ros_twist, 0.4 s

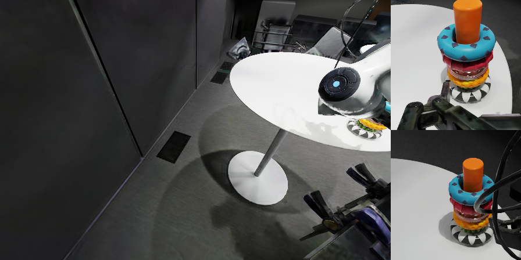R 384 -166 126, -10 -88 -46, -99 13 -4, 88. Camera 282 521 452, 62 -29 -73, -42 -91 0

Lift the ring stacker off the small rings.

twist: {linear: {x: 0.008, y: -0.014, z: -0.023}, angular: {x: -0.08, y: 0.10, z: 0.09}}
gripper: {position: 0.088}
